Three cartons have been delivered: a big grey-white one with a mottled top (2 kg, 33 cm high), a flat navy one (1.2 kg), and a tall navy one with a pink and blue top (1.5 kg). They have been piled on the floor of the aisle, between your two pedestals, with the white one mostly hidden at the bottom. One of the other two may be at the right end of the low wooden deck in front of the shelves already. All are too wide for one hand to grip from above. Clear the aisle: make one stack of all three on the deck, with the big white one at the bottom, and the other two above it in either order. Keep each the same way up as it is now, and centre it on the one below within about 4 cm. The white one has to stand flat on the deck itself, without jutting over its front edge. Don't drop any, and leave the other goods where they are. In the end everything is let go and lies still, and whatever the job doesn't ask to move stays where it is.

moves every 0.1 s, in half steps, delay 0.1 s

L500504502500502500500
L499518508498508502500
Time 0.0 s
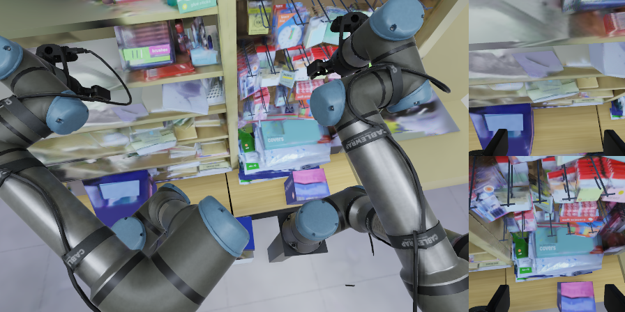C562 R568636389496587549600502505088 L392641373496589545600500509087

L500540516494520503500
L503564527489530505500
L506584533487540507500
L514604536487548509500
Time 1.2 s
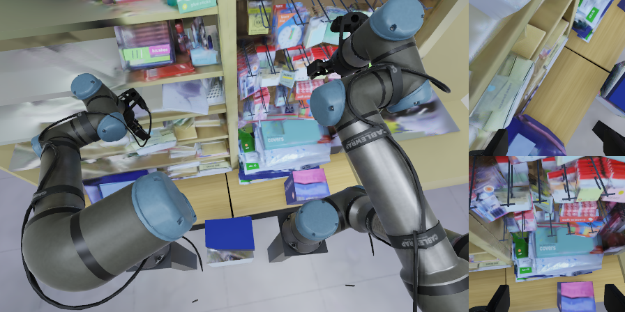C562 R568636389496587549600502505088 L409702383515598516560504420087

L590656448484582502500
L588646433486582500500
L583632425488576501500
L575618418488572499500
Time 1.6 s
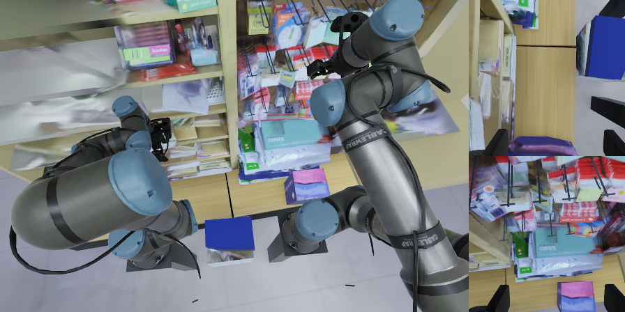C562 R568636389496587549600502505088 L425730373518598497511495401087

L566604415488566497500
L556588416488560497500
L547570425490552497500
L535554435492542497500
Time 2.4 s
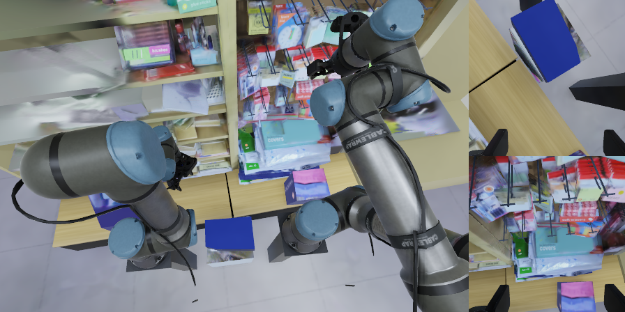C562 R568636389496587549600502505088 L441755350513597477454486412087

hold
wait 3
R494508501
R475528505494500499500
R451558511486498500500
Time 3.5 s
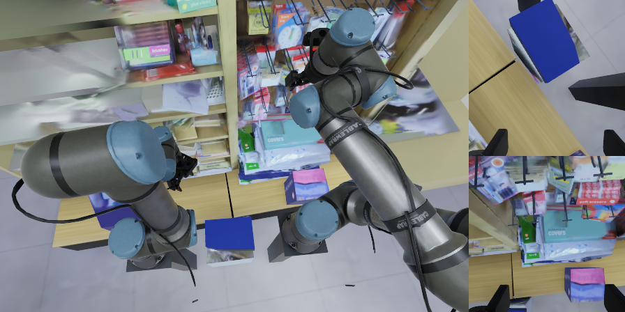C562 R552654391496593536600502507088 L441755349513596477453486413087

R364680453466500480500
R369690427469500472500
R384694403474498465500
R406692383480498460500
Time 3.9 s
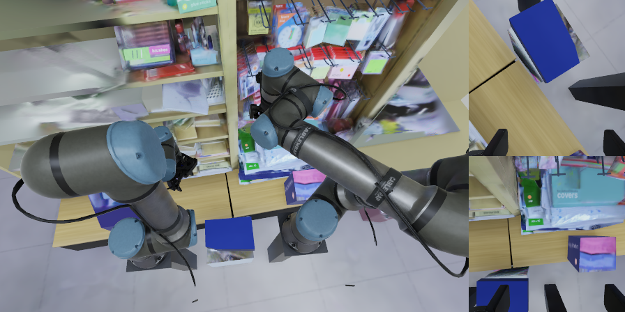C562 R528687381509598516599489508088 L441755350513596477453486413087

R436684370489496455500
R469672364497496451500
R502654369508494449500
R531632383518492450500
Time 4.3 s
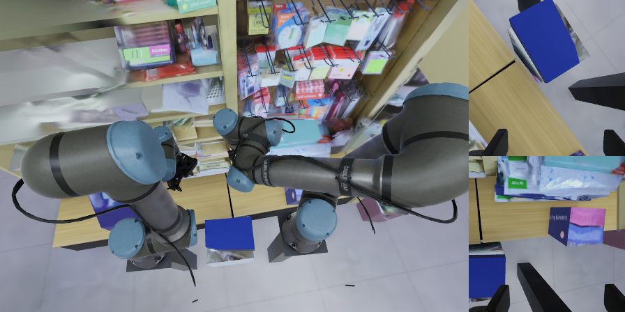C562 R517720358537592511592462512088 L441755350513596477453486413087

R555608403525488452500
R568584427533486457500
R575562454538484462500
R577542476542482468500
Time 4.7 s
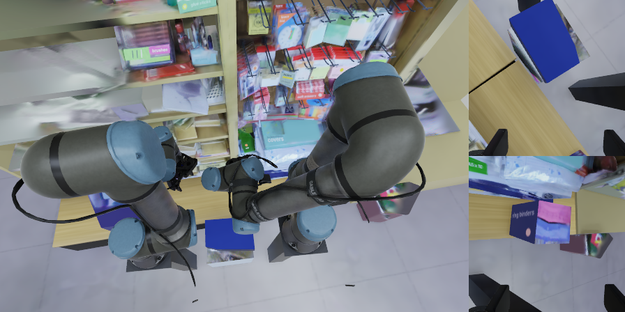C562 R527740341561574528576435509088 L441755350513596477453486413087

R571524496541480474500
R561510511540480480500
R548500519538482486500
R536494522531484491500
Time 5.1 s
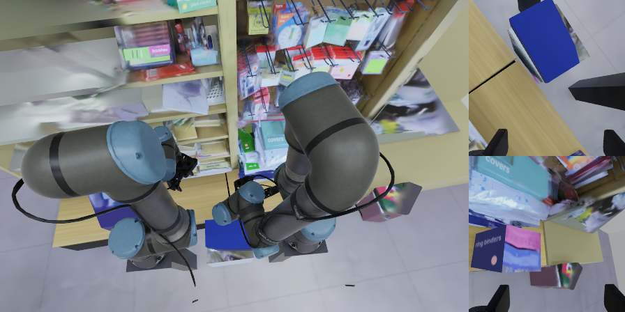C562 R539744340566553553564423498088 L441755350513596477453486413087

R524492519523486494500
R513494513512492497500
R505496507506496499500
hold
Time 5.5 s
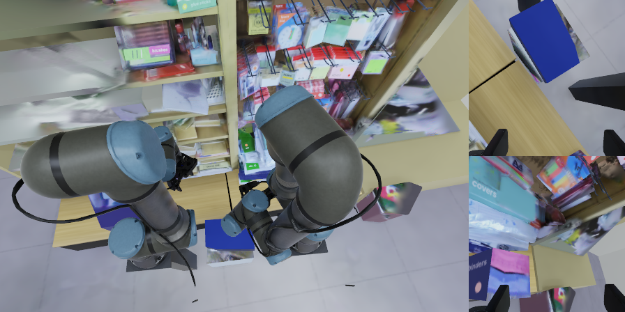C562 R543743343563544564561421493088 L441755350513596477453486413087

hold
hold
hold
R492502495
R468508482504498504500
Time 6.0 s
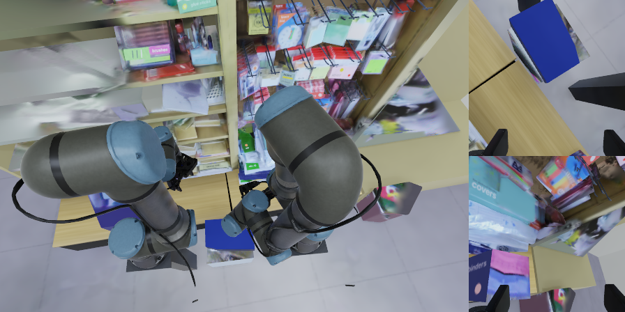C562 R543743343563543564561421493088 L441755350513596477453486413087

R432516460507496511500
R394528436510494515500
R367542411512494519500
R350560385513492524500
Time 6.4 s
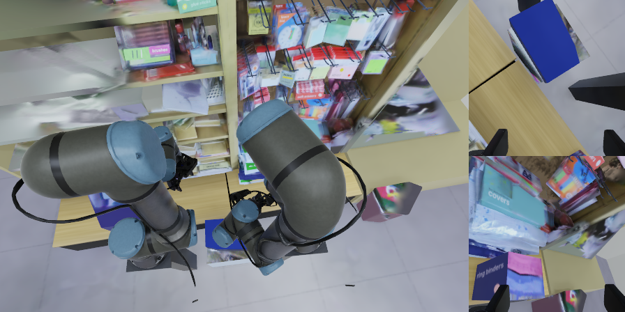C562 R530746335559544568567426491088 L441755350513596477453486413087

R343578358513492528500
R343600334513490530500
R352622311512490534500
R370646295514490536500
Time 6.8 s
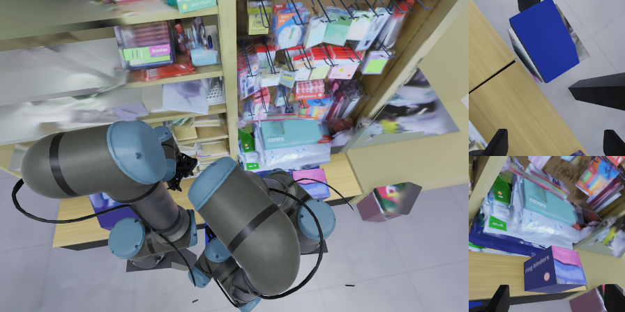C562 R501761308546547575579440489088 L441755350513596477453486413087

R393666285512490538500
R423682284510490537500
R453694288506490539500
R482702301504490537500
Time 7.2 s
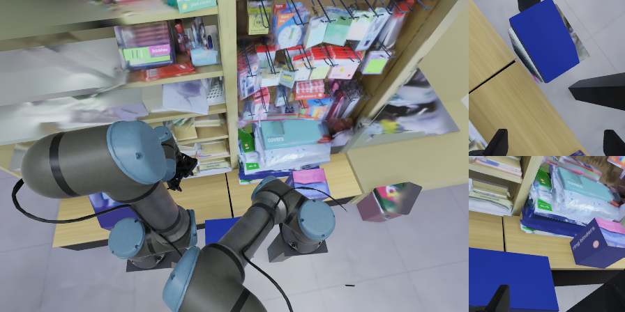C562 R483792269529551581592461491088 L441755350513596477453486413087

R506706320502492536500
R527700344502492534500
R541688368500494532500
R548672395499494526500
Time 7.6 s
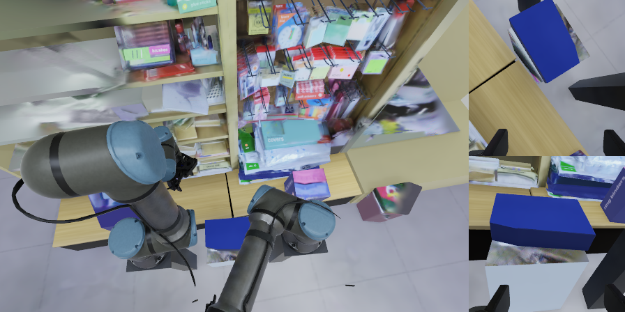C562 R484829237513554583599484496088 L441755350513596477453486413087

R547650419498496522500
R545624443496496518500
R536590462496496514500
R523556478497498510500
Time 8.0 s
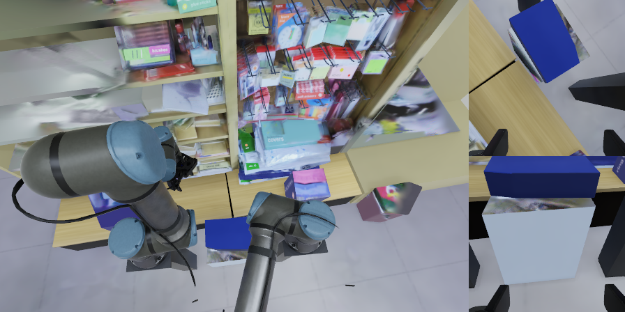C562 R492855222503557582600497499088 L441755350513596477453486413087

R509524489
R502506498
hold
hold
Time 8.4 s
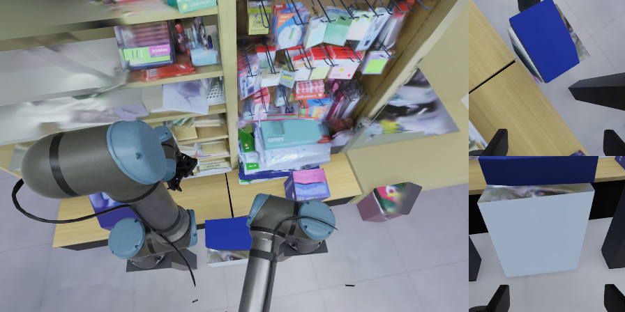C562 R494860220501558582600500499088 L441755350513596477453486413087

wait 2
L503504506500504498500
L510510523502512496500
L523524545503524494500
L541538565505538492500
L558558581505548490500
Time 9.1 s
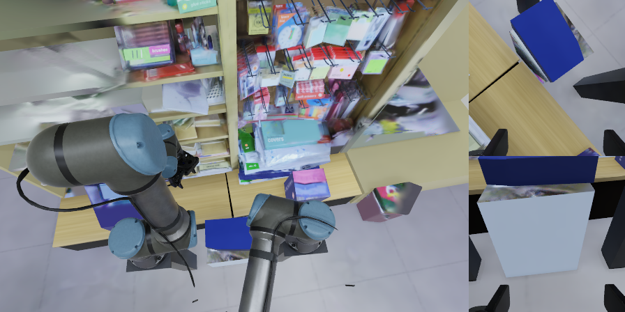C562 R494860220500558582600500499088 L444758355513597477445488418087

L575578589505558489500
L593600587506564487500
L610620577506568485500
L622638562506568485500
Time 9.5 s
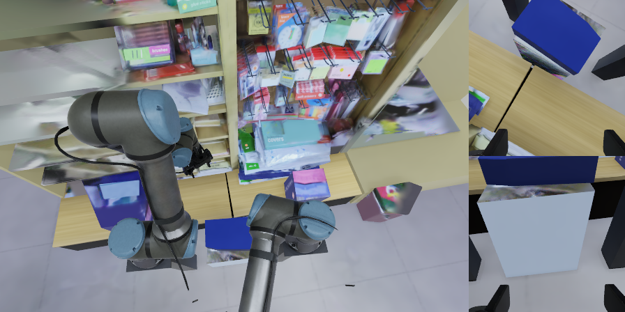C562 R494860220500558582600500499088 L458772371512597477418496443087

L628652544506568485500
L628658522504568484500
L621656501504562486500
L608648484503556488500
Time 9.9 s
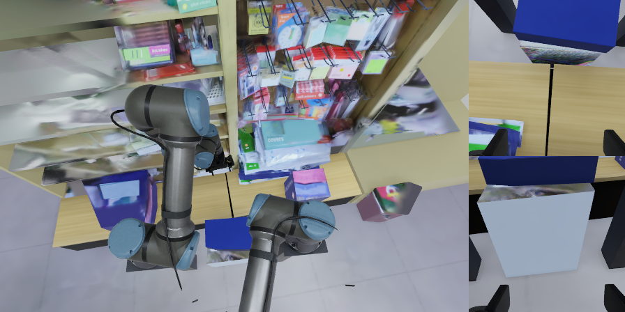C562 R494860220500558582600500499088 L481799379511596475402507483087

L589628474503546490500
L565600473501536490500
L539562478501522494500
L517530488500510498500
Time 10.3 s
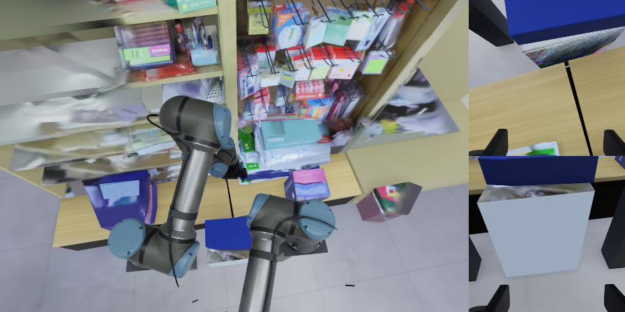C562 R494860220500558582600500499088 L496821376510596474401513510087

L505508494
hold
L500502496
L500502496
L500502496
hold
L497516494498498500500
L490556485492494503500
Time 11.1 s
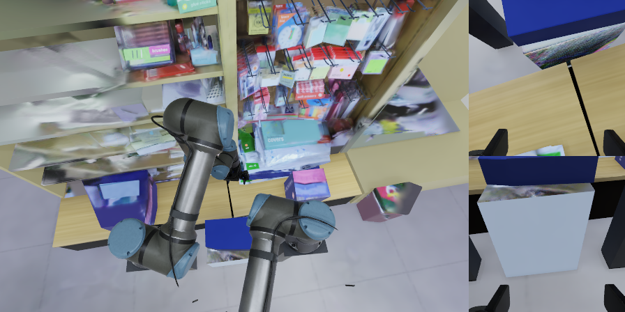C562 R494860220500558582600500499088 L497823375510596474402513513087

L479610470483488506500
L467660448475482509500
L456690423469478511500
L449702400467478510500
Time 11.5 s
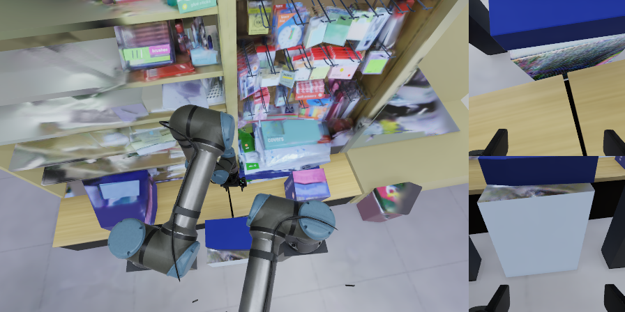C562 R494860220500558582600500499088 L493845368508593464401510504087

L447694381466478512500
L451672378471480511500
L461634393477484510500
L474584427485490504500
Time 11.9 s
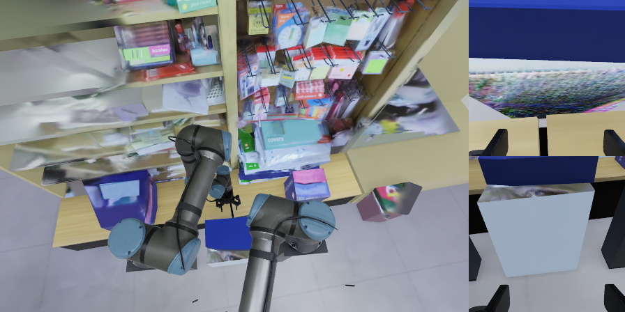C562 R494860220500558582600500499088 L484878347508584447401502489087

L488536466494496503500
L497508494
hold
hold
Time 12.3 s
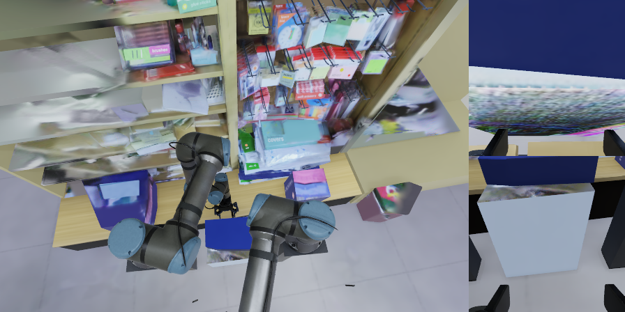C562 R494860220500558582600500499088 L481886340508582443401500486087

hold
L502500500500500500473
L500500498500498500473
L501502494500498500473
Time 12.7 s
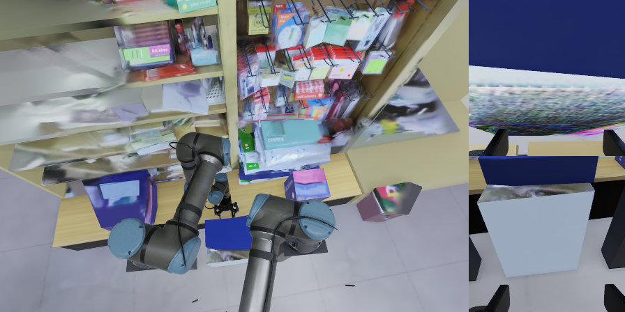C562 R494860220500558582600500499088 L481886340508582443401500486078

L499502492500498500490
L499502488
L500502486
L499502488
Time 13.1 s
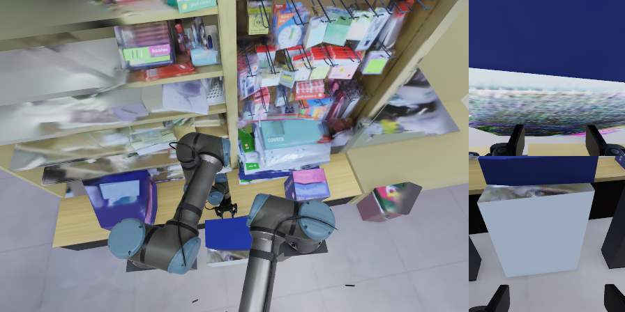C562 R494860220500558582600500499088 L482886340508582444401500485060

L499502488
L499502490
L501502488
L501500490
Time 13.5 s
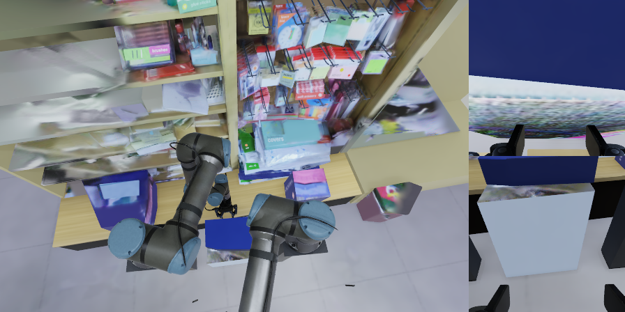C562 R494860220500558582600500499088 L482886338508582444401500485060

L501500488
L499500490
L499500490
L499500490
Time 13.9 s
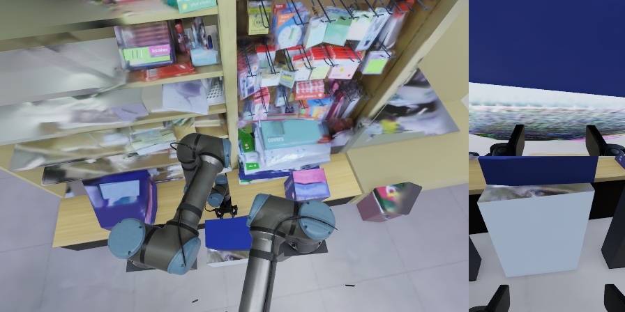C562 R494860220500558582600500499088 L482886337508582444401500485060

L499502488
L502502484
L500500480496500500500
L501500474494500499500
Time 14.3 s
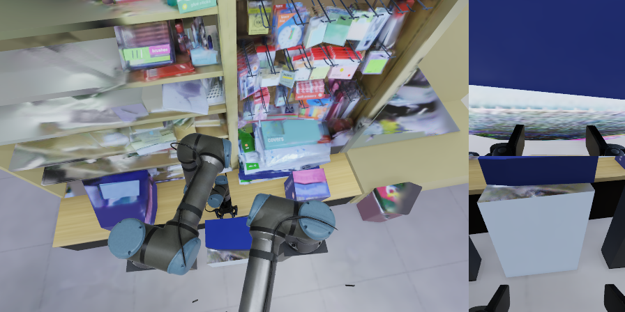C562 R494860220500558582600500499088 L482886337508583444401500485060

L501500472492500499500
L502502468494500499500
L502502464492500499500
L502502462492500499500
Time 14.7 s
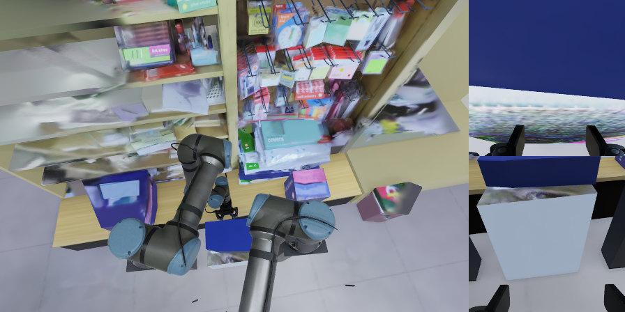C562 R494860220500558582600500499088 L483886334509581442401500485060

L503500458490500499500
L503500458492500499500
L503500456492500499500
L501500454490500499500
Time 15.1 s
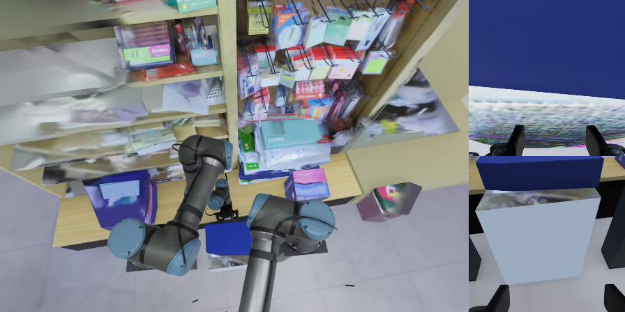C562 R494860220500558582600500499088 L484886328510579439401500485060

L503502456490500499500
L501500456490500499500
L503502458492500499500
L503500458490500501500
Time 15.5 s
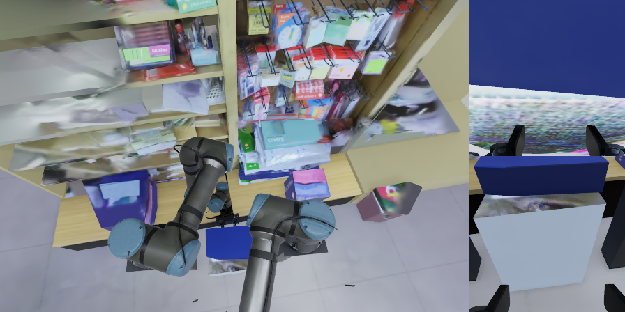C562 R494860220500558582600500499088 L484887322510576435401501485060

L503500454490500501500
L500500500500500500500
L500500500
hold
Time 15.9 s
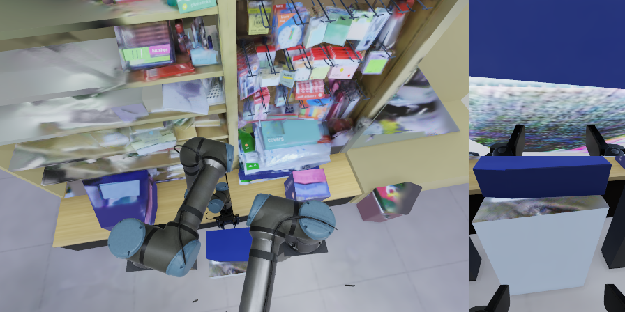C562 R494860220500558582600500499088 L485886321511575434401501485060

hold
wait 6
L500500498
L498500496
L499500494
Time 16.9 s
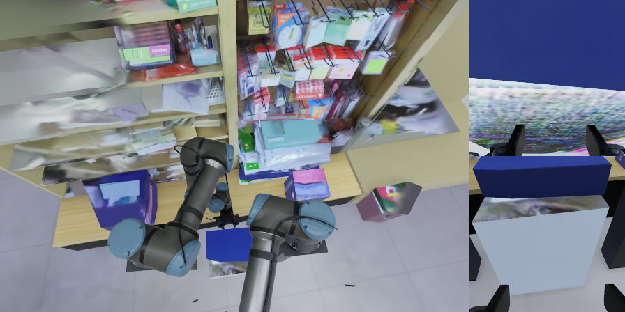C562 R494860220500558582600500499088 L485886321511575434401501485060

L499500490
L499500490
L499500488
L499500488
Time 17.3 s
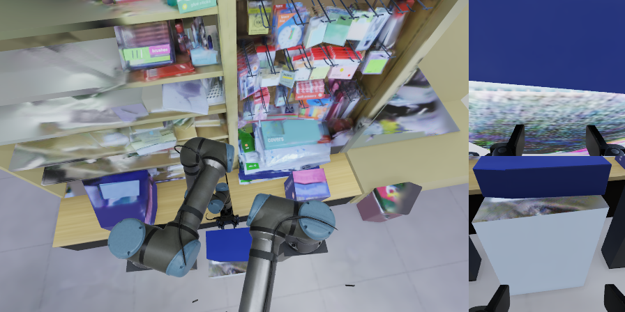C562 R494860220500558582600500499088 L484886320511575434401501485060

L499500488
L499500488498502502500
L499500488
L499500488496500500500
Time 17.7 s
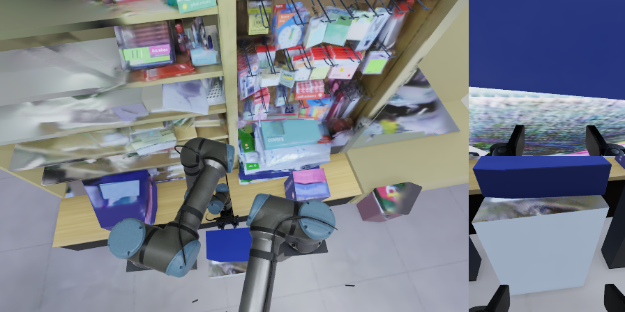C562 R494860220500558582600500499088 L484886319510575434401500485060

L499500488
L500500486
L500500484
L500500484
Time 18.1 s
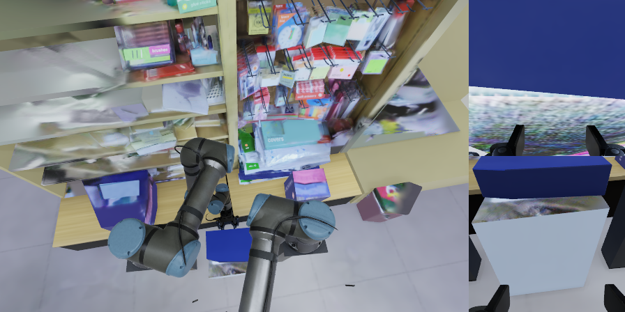C562 R494860220500558582600500499088 L485887319511574434401501485060

L500500482496500502500
L500500482
L500500478
L500500480496500500500
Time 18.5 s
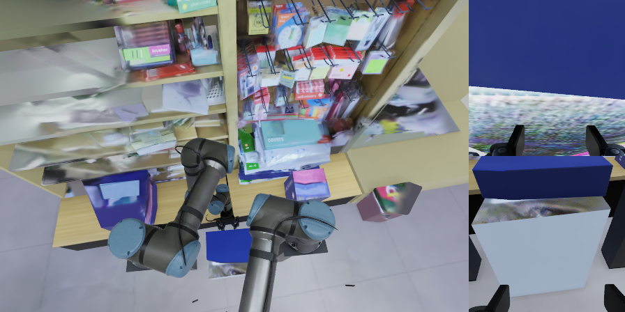C562 R494860220500558582600500499088 L485887318510574433401500485060

L501500474
L501500472492500499500
L501500470492500499500
L502500466492502499500
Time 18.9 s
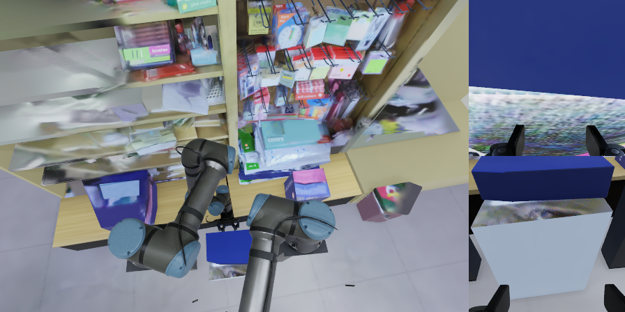C562 R494860220500558582600500499088 L485887315511572432401501485060

L502500466494502499500
L502500464494500501500
L500500464492500501500
L502500464492500501500
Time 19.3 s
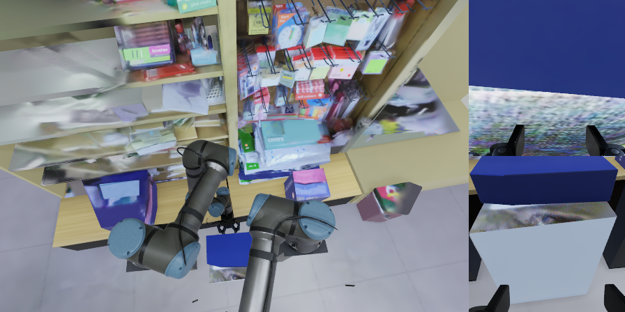C562 R494860220500558582600500499088 L486887311511570430401500485060

L502500466492500499500
L500500500500500500500
L500500500
L496500516
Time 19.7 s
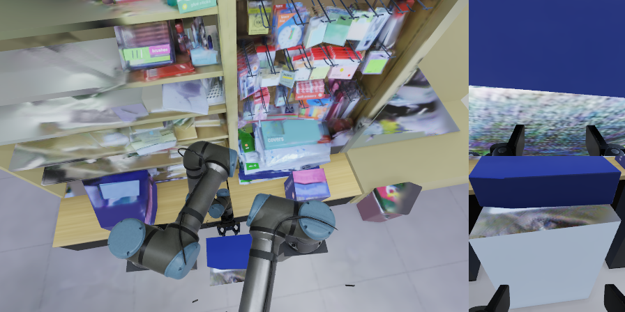C562 R494860220500558582600500499088 L486887310511569429401500485060

hold
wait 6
L500500498
L500500496498500500500
L499500494
